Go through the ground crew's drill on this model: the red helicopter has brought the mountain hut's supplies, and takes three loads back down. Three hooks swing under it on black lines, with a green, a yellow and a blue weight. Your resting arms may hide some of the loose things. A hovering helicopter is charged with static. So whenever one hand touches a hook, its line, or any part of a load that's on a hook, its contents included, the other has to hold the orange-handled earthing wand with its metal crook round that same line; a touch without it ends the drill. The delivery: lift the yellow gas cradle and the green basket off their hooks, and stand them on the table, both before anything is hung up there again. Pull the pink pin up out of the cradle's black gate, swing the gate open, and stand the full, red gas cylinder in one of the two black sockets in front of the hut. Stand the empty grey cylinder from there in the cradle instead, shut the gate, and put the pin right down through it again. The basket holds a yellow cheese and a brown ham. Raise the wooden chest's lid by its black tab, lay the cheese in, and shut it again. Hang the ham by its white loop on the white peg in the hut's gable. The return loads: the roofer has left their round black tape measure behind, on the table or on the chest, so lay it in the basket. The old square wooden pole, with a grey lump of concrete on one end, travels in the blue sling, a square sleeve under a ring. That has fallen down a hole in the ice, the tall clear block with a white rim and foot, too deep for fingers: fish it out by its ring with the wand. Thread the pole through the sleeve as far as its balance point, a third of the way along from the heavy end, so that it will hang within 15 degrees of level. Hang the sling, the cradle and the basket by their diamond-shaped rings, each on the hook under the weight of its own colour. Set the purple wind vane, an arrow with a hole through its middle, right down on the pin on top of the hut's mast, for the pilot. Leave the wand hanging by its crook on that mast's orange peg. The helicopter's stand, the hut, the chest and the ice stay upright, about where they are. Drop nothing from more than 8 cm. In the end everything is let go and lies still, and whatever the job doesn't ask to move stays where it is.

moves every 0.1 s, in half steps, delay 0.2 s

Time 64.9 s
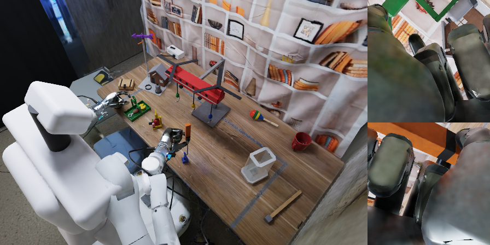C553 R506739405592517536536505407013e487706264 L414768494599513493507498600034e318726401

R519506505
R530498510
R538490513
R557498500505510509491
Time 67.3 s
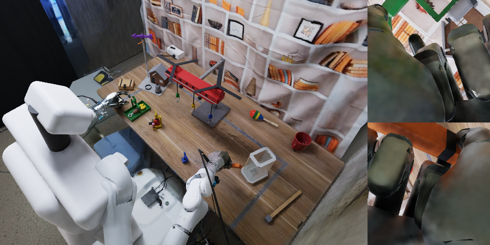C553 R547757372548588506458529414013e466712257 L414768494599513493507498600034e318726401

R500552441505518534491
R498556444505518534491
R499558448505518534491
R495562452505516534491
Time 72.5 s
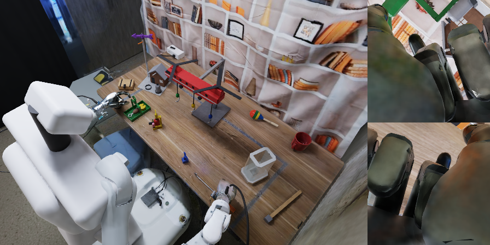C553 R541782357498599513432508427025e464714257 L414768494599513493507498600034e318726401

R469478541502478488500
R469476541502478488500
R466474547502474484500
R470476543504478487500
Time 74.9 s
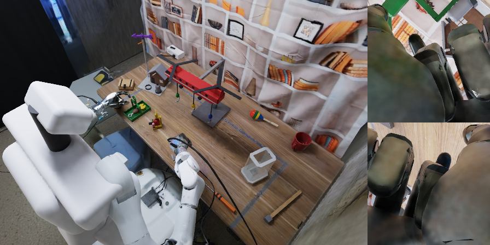C553 R493762406532587536530527408025e489714271 L414768494599513493507498600034e318726401

R442492550502476486500
R442494550502476486500
R441496553504474487500
R439498553504474487500
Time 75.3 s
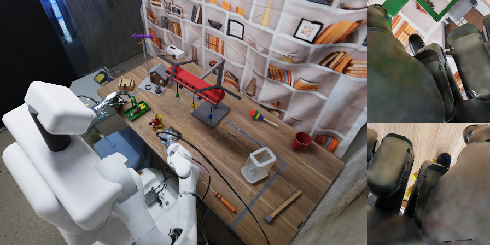C553 R481762417535583543549523416025e496718282 L414768494599513493507498600034e318726401

R443502552502476488500
R443506552502476488500
R447506552502476488500
R446510550502474486500
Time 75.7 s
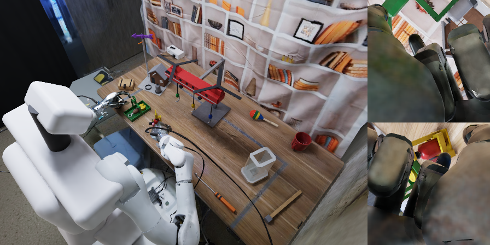C553 R470763425535580550562520424025e498724294 L414768494599513493507498600034e318726401

R449514551502474486500
R452514547500476488500
R456518548502476488500
R458524550502474486500
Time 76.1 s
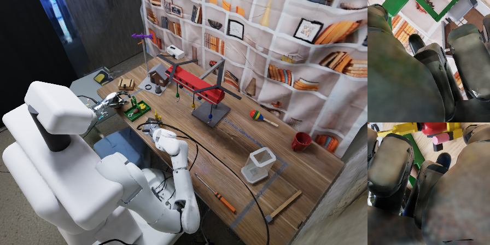C553 R459766436533575557577514438025e500729310 L414768494599513493507498600034e318726401

R465522539500478488500
R476520534501478490500
R486522532501480490500
R492522527501482490500
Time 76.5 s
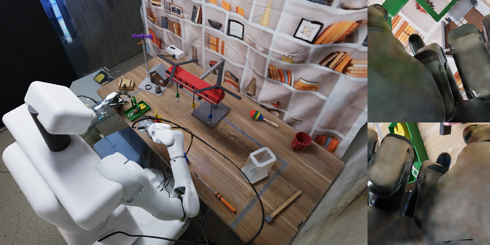C553 R453770443529572563586509450025e501730321 L414768494599513493507498600034e318726401

R493518521501484492500
R498512512499492494500
R503510510499494494500
R504510512499492494500
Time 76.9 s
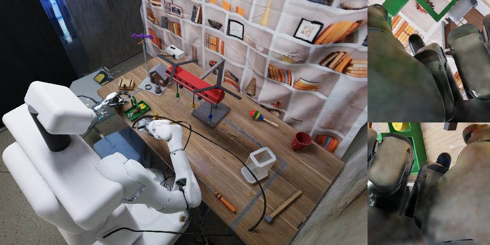C553 R451773447526570566591504460025e503728328 L414768494599513493507498600034e318726401

R506512511499492494500
R506512511501492496500
R505512509501492496500
R507512509499492494500
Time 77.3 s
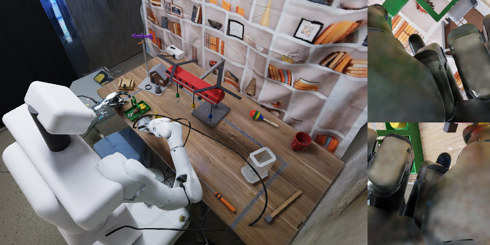C553 R451775450524569569594501465025e504726331 L414768494599513493507498600034e318726401

R509508507499496496500e512486513
R507502505
R506502501
R506502499
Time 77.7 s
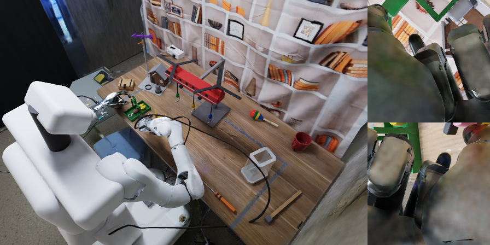C553 R451777451524568569595500468025e505725333 L414768494599513493507498600034e318726401

R506502499
R506502499
R504500499
R504500499
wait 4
R506514515
R510528531
R509532533
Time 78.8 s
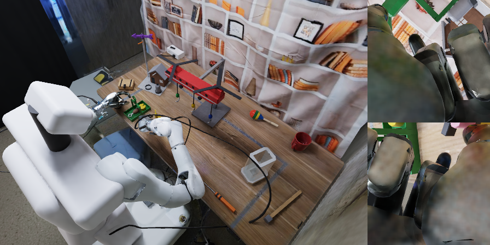C553 R452777451524568569595499468025e505724334 L414768494599513493507498600034e318726401

R506526525
R503520520
R502516516
R501508508500500500477
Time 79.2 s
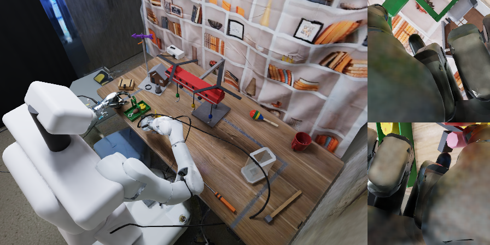C553 R454783457524568569595499468025e505724337 L414768494599513493507498600034e318726401

R501504504500500500477
R498502502500500500493
R498500502500500500493
R498500502500500500493
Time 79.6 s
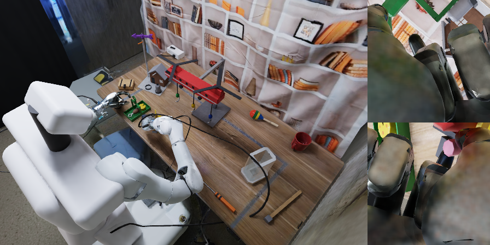C553 R454784458524568569595499468011e505724338 L414768494599513493507498600034e318726401

R500490500
R500478500
R500468502
R501468504
R501468504
R499468504
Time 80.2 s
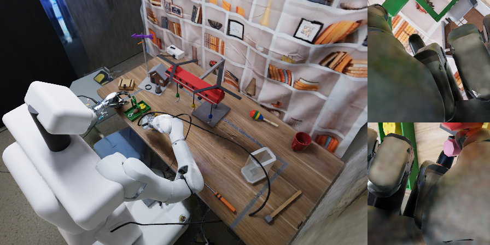C553 R454779457524569569595499468011e505723339 L414768494599513493507498600034e318726401

R501478504
R499490504
hold
hold
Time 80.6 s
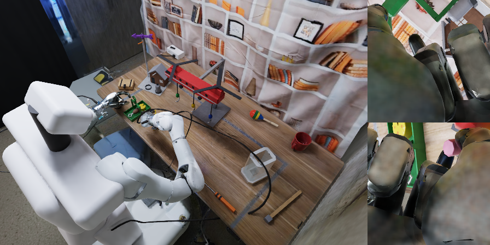C553 R454775458524568569595499468011e506722338 L414768494599513493507498600034e318725400

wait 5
R524490485 L488506484507504509505
R548478469 L475510467515506518505
R560476468 L467510466515506520500
R560474468 L471504464515506520500
R560472464 L473502463515508520500
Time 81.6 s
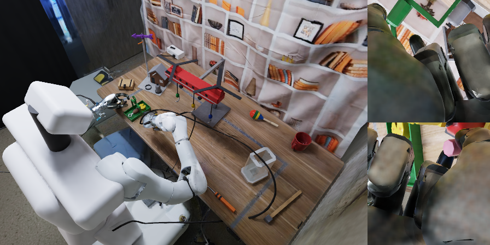C553 R460773453524568569595499468011e509720334 L411770489597524491512492599037e315722399

R558474468 L475502465513508518500
R558474468 L481502466515508518500
R560472464 L489500463515508520500
R558474466 L491498467513508518500
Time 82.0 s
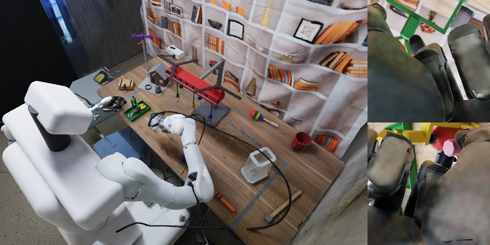C553 R472767445524569569595499468011e515714325 L407772480591540488521483596037e310716395

R558472468 L497496466515510518500
R558472466 L503498463517510520500
R558474468 L506496467515510518500
R558474468e519456459 L513496466512510516500
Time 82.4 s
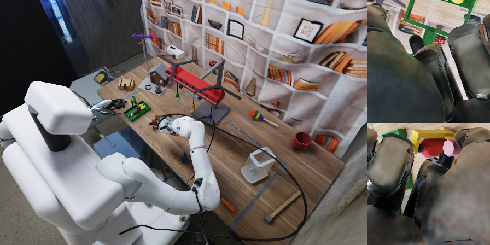C553 R482763439524569569595499468011e518709317 L407772474584553487530477593037e307711392

R560472466e516454457 L522500467515512518500
R560474466 L524500466514512516500
R558474466 L530500470514512514500
R560472466 L538502467514514516500
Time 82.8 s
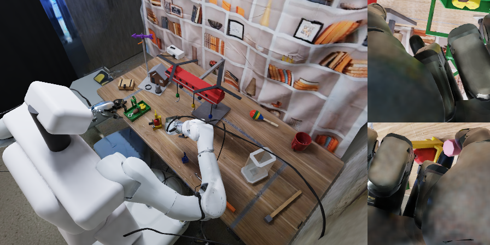C553 R493758432524569569595499468011e521701309 L410772467575564486540472587037e305708390

R558474468 L542500468514514514500
R560474468 L548502469514516514500
R564474465 L554508470514516514500
R562476467 L555504474514516512500
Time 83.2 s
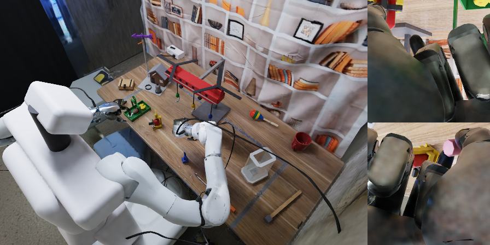C553 R504753424523568569595500469011e522694301 L419775460564576486554469578037e304708391

R538486481 L561506473516518512500
R515494494 L569508474518520514500
L561504477516516510500
L562506481515516508500e522532525
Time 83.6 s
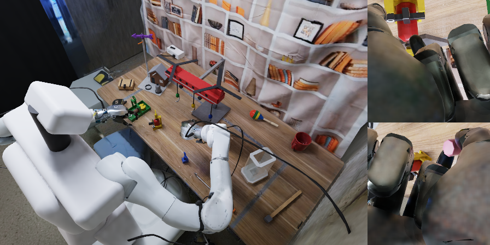C553 R510750421524568569595499468011e522690298 L429777456555583488565467568037e306710395

L566516481518518512500
L559508486515516508500
L553506487513516506500
L545512492515514506500
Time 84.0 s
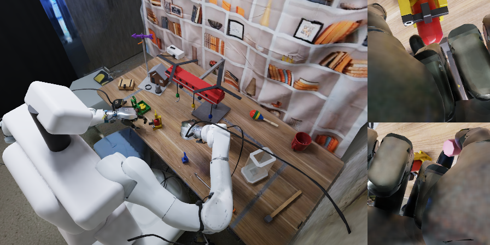C553 R511750421524568569595499468011e522690298 L440780452547588492575465556037e310716401

L539512493513512506500
L531512494509510505500
L522506497506506503500
Re499510504 L516506500506506503500
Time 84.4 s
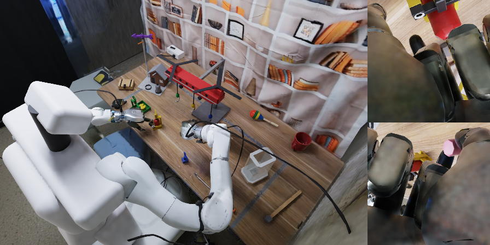C553 R511750421524568569595499468011e522690298 L447783451542591496581464546037e313720406

Re499512504 L514508500506508503500
R496502501 L514508500506508503500
R496504499 L514510500506506503500
R496504499 L514508498506506503500
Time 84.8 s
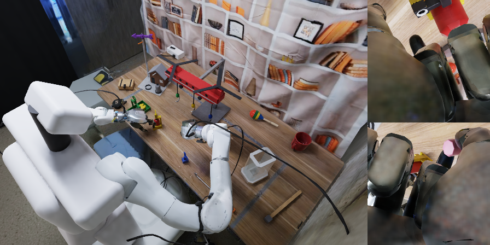C553 R511750421525568569595499468011e522691298 L450784451540592498584464541037e315721409

R496504499 L514508498506506503500
R496504499 L510506499505504503500
R498504498 L506502499
R496502499
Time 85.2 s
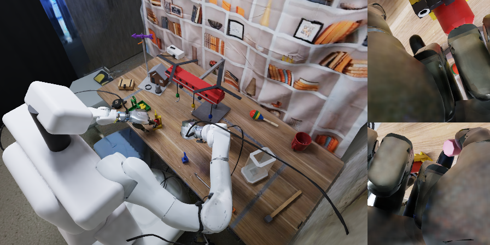C553 R511750421524568569595499468011e522691298 L452786450537593500586465536037e317722412

R498502500
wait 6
L499506508
L498512514
L498518518
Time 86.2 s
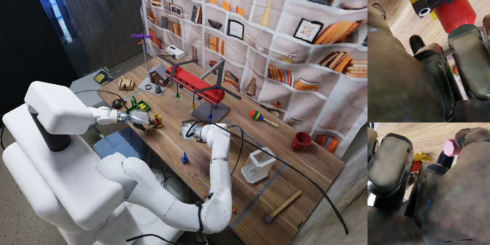C553 R511750421524568569595499468011e522692298 L452786451537593501586465536037e318723413

L498518518
L497514521
L495512521
L473508508
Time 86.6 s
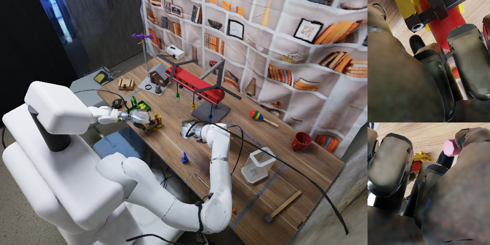C553 R511750421524568569595499468011e522692298 L452789455537593500587465536037e318723414

L451502495
L437504497
L436504505
L440504522
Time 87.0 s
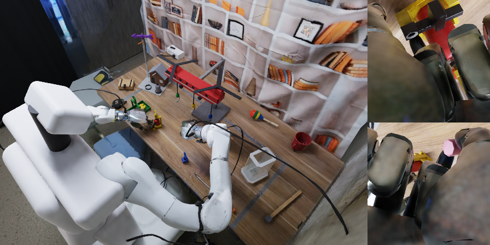C553 R511750421524568569595499468011e522692298 L445789455538593500586464536037e315720414

L444506532
L452506545
L461504552
L477502537
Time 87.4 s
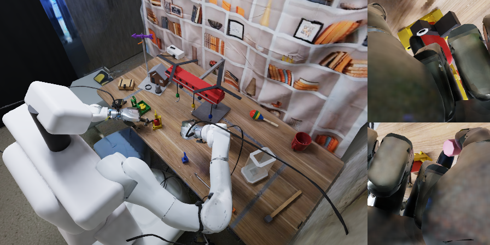C553 R511750421524568569595499468011e522692298 L435790460538593500586465536037e311715414

L489500524
L496500517
L497500521
L497498523
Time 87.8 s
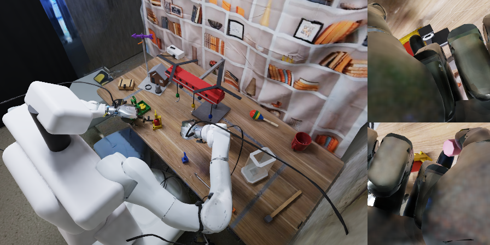C553 R511750421524568569595499468011e522692298 L432790466537593500587465536037e311713416

L491488509
L483478496
L483472490
L483468494
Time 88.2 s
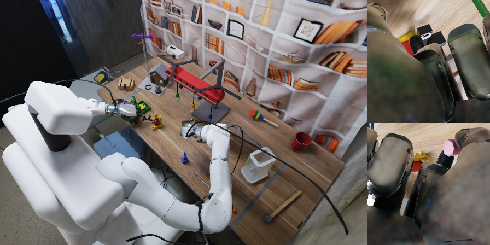C553 R511750421524568569595499468011e522692298 L431788467537593501586465536037e311712417

L490478499
L494492501
hold
hold
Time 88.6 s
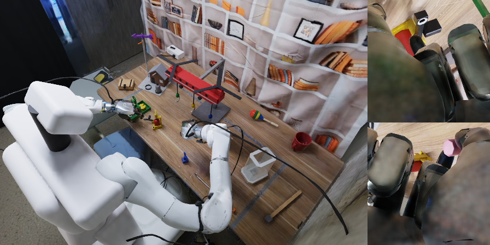C553 R511750421524568569595499468011e522692298 L429784467537593501587465536037e308710415

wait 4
L508492499492488499507
L518482500484474498507
L526474498481470497500
L528470496481470495500
L528468496481470495500
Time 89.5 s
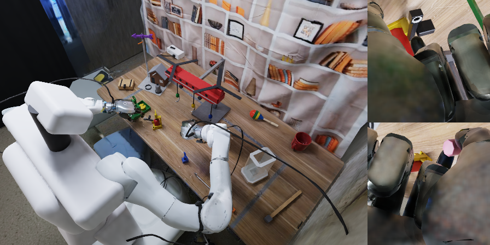C553 R511750421524568569595499468011e522692298 L431781467538593497580469552043e309712410

L530466496479470495500
L536466499479472495500
L540466500481472495500
L546472500479472493500
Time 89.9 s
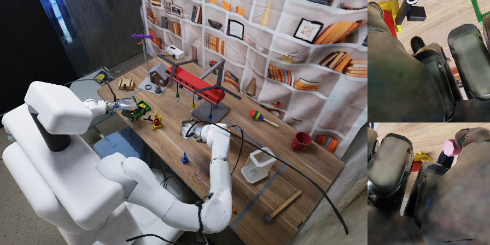C553 R511750421524568569595499468011e522692298 L436776467541591492565477572043e311717402

L552478497479472491500
L554488497479474491500
L552496493481480493500
L544500496485486494500
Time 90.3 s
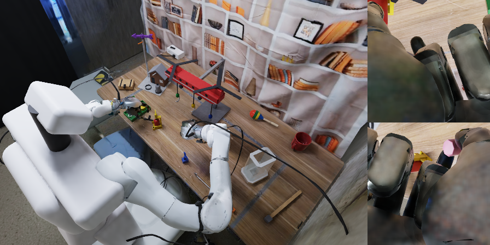C553 R511750421524568569595499468011e522692298 L443773468546588488548487587043e318725397

L528498496493492495500
L518502498495494497500
L516508498494494497500
L516510498494494497500
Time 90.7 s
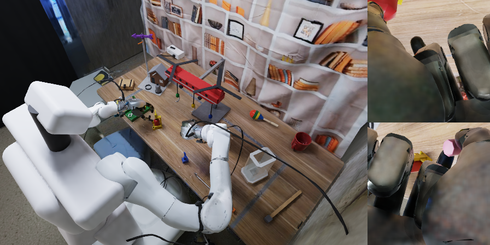C553 R511750421524568569595499468011e522692298 L449774467550585485541492591043e324731396

L514510498494494499500
L514510498494494499500
L516508498496494499500
L512508498496496499500
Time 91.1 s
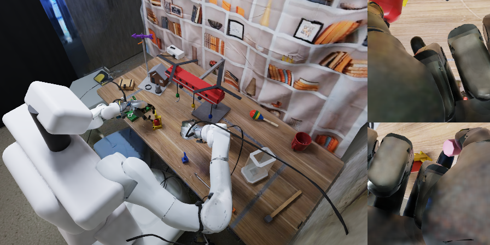C553 R511750421524568569595499468011e522692298 L451775467552584483537496593043e327733394

L508504497
L504502501
L502502502
hold
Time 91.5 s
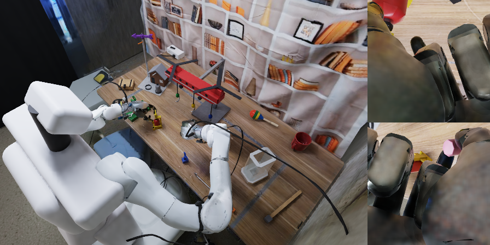C553 R511750421524568569595499468011e522692298 L453776467552583483535497594043e329735394

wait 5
L512516496
L523532491
L525534489
L521528491
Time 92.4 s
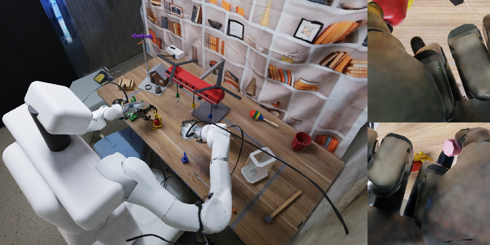C553 R511750421524568569595499468011e522692298 L455780466552583483535497594043e331736394

L516520496
L512516496
L508508497500500500470
L502502500500500500470
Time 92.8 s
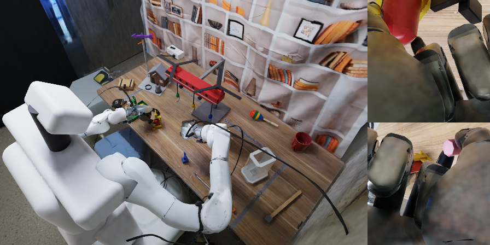C553 R511750421524568569595499468011e522692298 L458784465552583483535498594038e333737394

L500500502502500500486
L500500502502500500486
L500500500500500500486
L481496497
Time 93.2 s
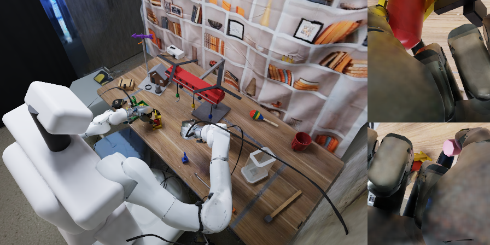C553 R511750421524568569595499468011e522692298 L459785465553583483535497594033e333737394

L465492493
L456494492
L461496493
L467498494
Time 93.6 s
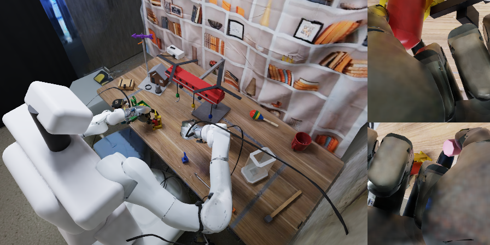C553 R511750421524568569595499468011e522692298 L454784464553583482535498594033e330735392

L480498499
L484500498
L484498498
L481498497
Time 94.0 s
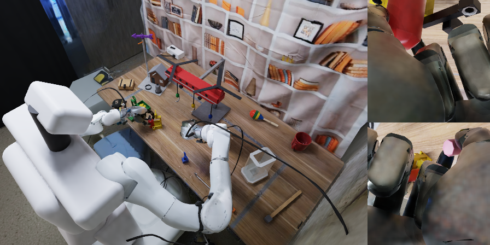C553 R511750421524568569595499468011e522692298 L449784463553583482535498594033e326732390

L484498498
L483498496
L484496498
L490498499
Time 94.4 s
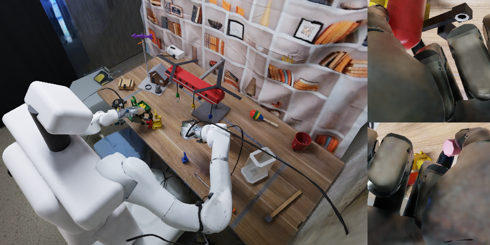C553 R511750421524568569595499468011e522692298 L446784462553583482535498594033e324731389

L494498501
hold
hold
hold
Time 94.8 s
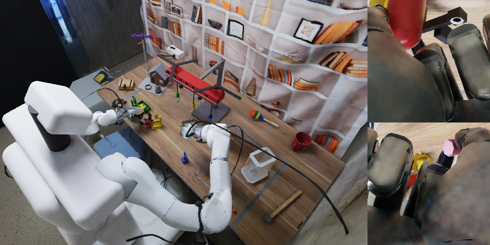C553 R511750421524568569595499468011e522692298 L445783462553583483535498594033e322729388

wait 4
L486474500
L470448502
L470422520502492500490
L477408537502486498490
L493402555501484496490
L502408570499484496490
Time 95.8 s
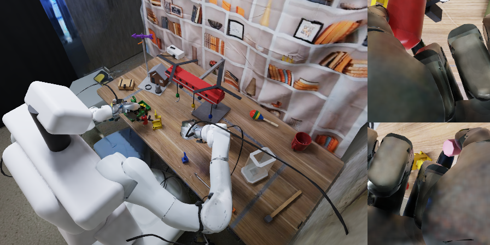C553 R511750421524568569595499468011e522692298 L440770465554583485531498595033e321728388

L510418587501482494490
L511426597503482494490
L511450591501484496490
L507468584503486495490
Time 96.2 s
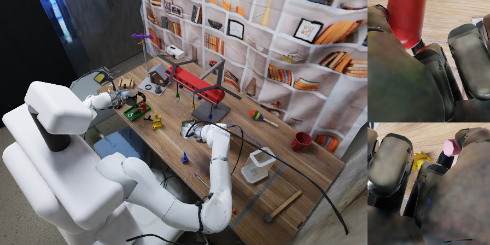C553 R511750421524568569595499468011e522692298 L440754482557581491518498598033e328734396

L506480576501488496490
L502492576500488498490
L503498578500488498490
L500504577500488498490
